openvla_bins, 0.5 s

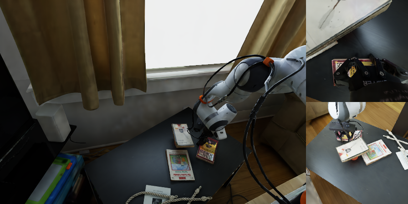R 306 260 1089, -30 67 68, 45 -53 72, 48. Camera 872, 6 -79 -62

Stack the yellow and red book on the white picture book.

162 135 122 118 175 151 142
